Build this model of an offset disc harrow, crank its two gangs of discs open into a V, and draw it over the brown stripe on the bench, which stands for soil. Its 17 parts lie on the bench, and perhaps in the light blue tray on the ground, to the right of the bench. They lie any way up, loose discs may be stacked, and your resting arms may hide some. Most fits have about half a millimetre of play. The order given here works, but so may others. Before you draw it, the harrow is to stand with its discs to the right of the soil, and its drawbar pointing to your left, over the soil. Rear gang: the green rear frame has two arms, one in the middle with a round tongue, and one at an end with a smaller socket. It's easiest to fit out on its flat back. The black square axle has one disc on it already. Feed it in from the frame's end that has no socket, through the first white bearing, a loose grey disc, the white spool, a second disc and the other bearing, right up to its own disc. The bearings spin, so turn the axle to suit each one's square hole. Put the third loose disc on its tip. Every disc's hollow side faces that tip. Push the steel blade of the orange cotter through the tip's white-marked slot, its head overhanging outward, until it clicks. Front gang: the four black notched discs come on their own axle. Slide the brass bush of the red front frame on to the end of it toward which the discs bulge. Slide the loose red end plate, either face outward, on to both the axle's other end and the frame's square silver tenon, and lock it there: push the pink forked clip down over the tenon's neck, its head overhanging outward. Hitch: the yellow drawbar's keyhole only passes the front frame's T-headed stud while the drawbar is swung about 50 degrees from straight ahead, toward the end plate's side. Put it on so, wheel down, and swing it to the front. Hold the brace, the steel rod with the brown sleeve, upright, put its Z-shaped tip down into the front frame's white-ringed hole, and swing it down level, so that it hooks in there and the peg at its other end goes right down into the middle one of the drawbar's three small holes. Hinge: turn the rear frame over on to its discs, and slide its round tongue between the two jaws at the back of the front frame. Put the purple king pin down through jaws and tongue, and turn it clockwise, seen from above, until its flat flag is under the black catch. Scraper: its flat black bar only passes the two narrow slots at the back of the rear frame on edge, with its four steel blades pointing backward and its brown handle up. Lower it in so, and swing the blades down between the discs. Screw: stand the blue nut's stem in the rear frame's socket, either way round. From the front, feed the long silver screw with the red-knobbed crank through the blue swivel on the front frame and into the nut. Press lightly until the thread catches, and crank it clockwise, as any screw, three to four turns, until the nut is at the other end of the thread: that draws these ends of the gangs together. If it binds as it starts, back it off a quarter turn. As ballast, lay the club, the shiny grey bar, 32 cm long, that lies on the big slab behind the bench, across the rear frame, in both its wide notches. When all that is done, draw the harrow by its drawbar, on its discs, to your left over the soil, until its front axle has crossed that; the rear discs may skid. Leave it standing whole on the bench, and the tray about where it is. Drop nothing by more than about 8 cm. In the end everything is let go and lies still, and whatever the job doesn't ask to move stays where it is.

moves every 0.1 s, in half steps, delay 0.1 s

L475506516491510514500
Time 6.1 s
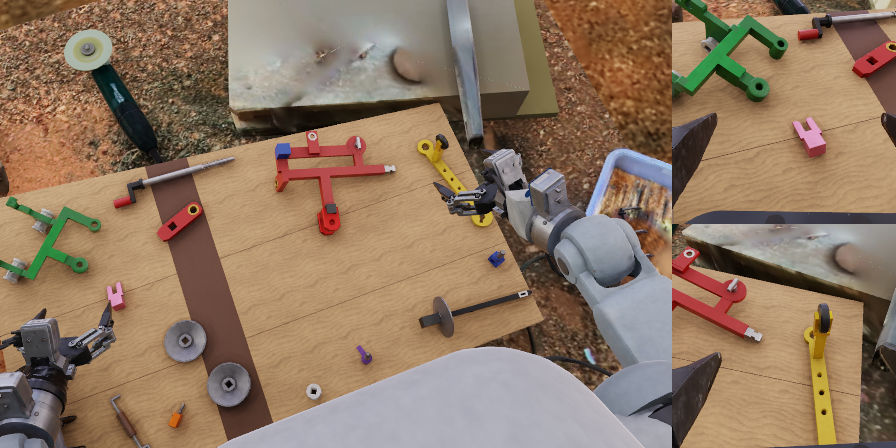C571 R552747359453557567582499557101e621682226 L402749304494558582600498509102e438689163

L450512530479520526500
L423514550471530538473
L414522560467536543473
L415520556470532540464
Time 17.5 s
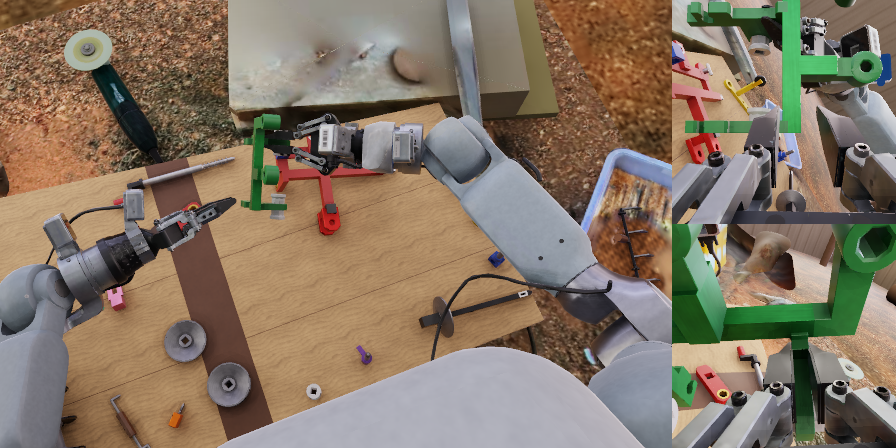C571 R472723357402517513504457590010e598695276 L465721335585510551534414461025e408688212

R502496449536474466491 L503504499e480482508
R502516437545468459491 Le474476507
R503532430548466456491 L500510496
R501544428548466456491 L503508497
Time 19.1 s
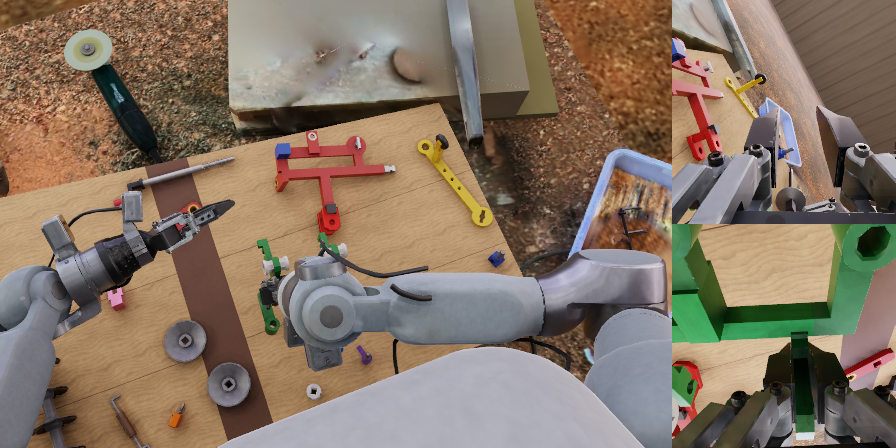C571 R478760310472589537407485466010e589693287 L466721335586510551533414461025e399679215

R511576466520484475491 L498504499e484482509
R509564476511490483491 L499508497
R507548494507496492491 L501506498
R504540495 L500506500
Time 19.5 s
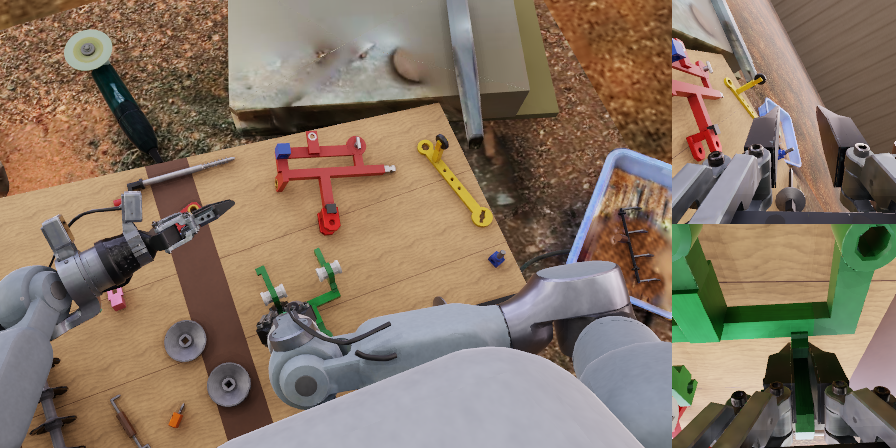C571 R479772306479587544409499458010e582697285 L466721335586510551533414461025e397677215

R506528500 L498504499
R504518501 L500504500e488486508
R502508501 L500504500e488486508
R502504501 L501508498
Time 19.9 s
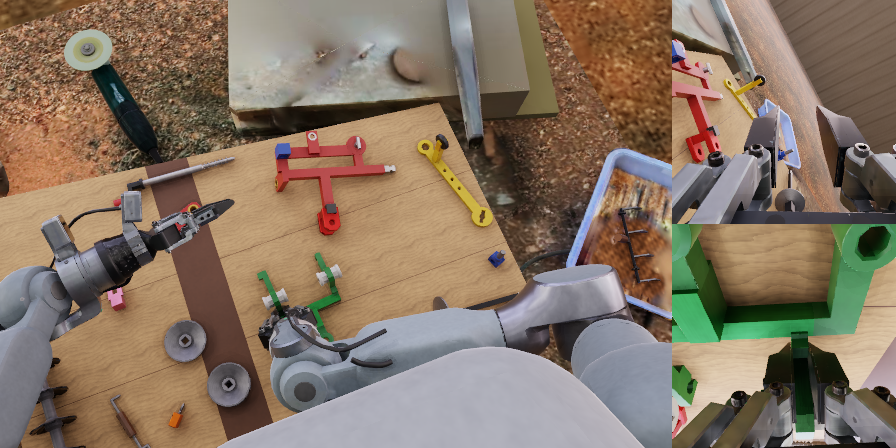C571 R479775306479587544409500458010e582697284 L466721335585510551533414461025e396676216

L501506498
L498504499
L498504499
L498504499
L498504499
L498504499
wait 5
R502502501500500500514 L496522466506498513500
R502502501500500500511 L492542435511496528500
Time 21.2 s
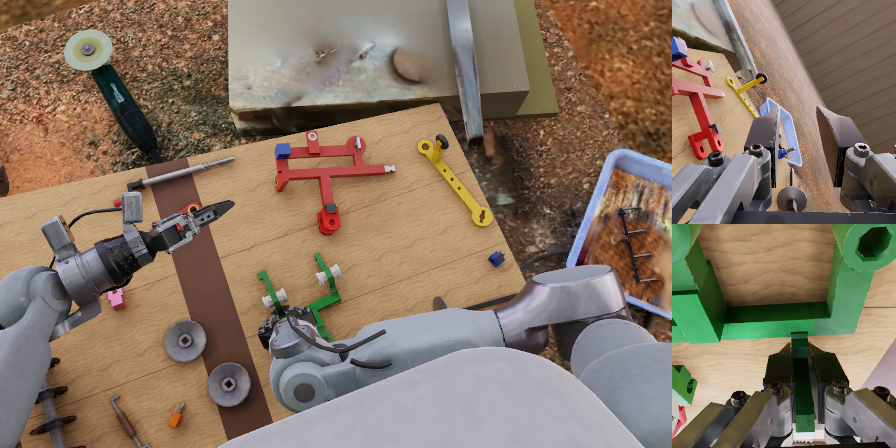C571 R479776306479587545409500458011e582697284 L465723334584512552537417459025e395673212

R505484491500500500509 L493558399514494537508
R504466482 L498558386519494541508
R505452474 L498564375518494543521
R508448473498498499500 L502562375516494542517
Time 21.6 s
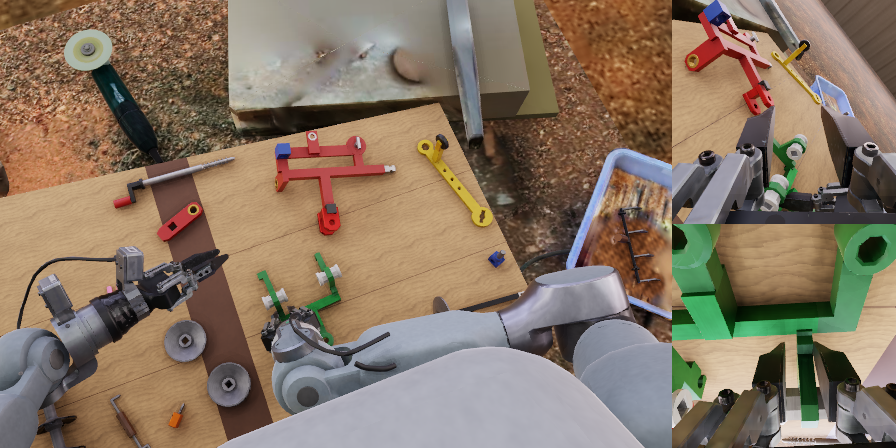C571 R481771303480587545409501459019e584697284 L460737313574531560564439453036e390663196

R534458477497482486500e525492501 L503564371516494542527
R558466483495464474500e539480517 L503566371516494542519e496444430
R580472492493454467506 L503566373514492542526e503456441
R584470497494448464506 L500562380515492540517
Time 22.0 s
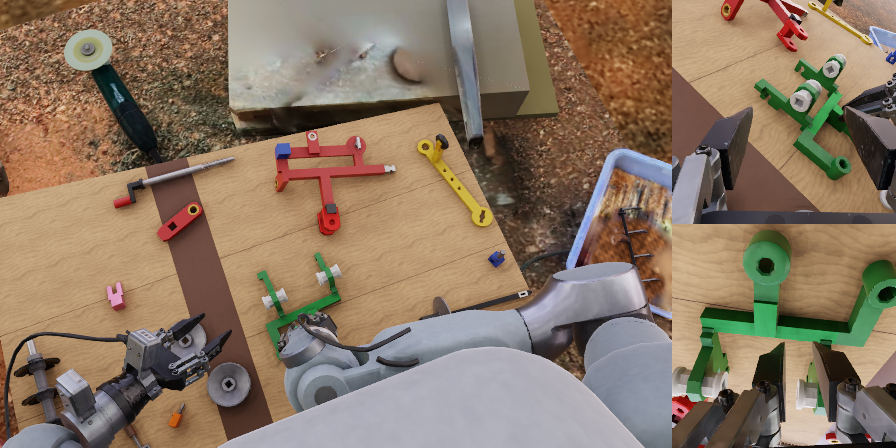C571 R493766299487592537421513440021e588690291 L457752289556545569583471452066e388652182

R590470499495444462513 L500552397513494533518
R590468504498442461510e467356669 L503548407511494528510
R593470509498440459516e464370625 L500540425508494524507
R594474501495440457511 L502540432505496521500
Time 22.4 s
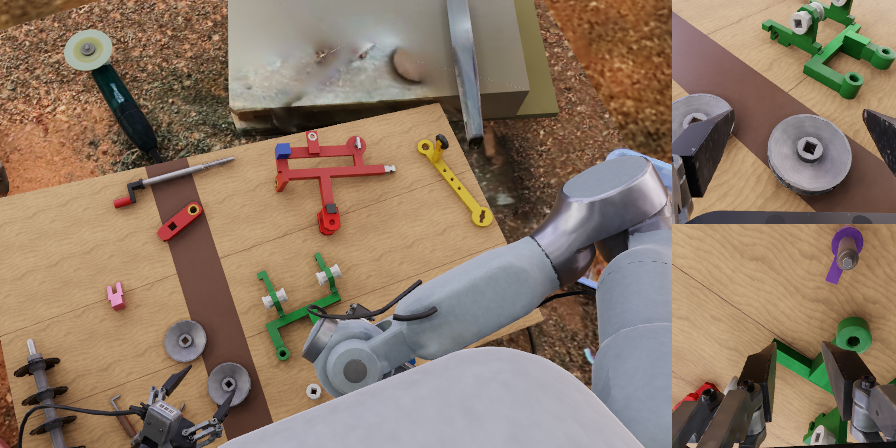C571 R512762297502596529458527414035e587670314 L456762271542549576589496454084e389649176

R592476498494444459516 L501522462503498510500
R589476497495446462511e463414554 L502510484
R577480495496450466511e437406555
R566482495494456470506
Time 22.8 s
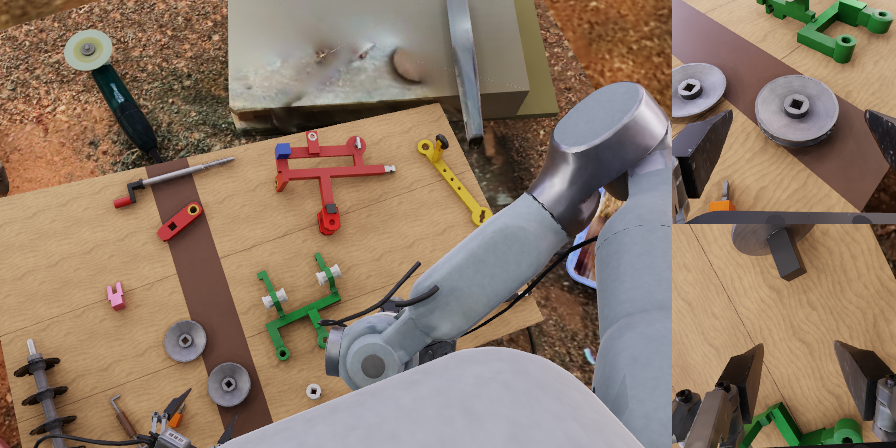C571 R530759296518594528500528404051e578653326 L455765267539550577589501454085e390649175

R558484498496464475505
R551484500498470478500e408422528
R529490498498482489500e439450516
R507492505501492498500 Le505504491
